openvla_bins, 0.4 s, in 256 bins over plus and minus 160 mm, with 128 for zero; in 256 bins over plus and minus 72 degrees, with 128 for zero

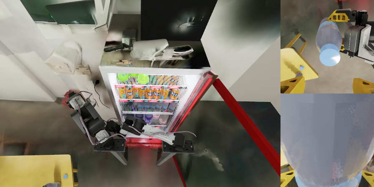R -358 277 1112, -96 -4 28, 19 -82 54, 54. L -364 170 950, 0 55 83, 97 19 -13, 49. Camera 1419, 0 -55 -84

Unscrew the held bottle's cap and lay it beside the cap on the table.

128 128 128 128 128 128 36 129 141 147 127 129 129 136
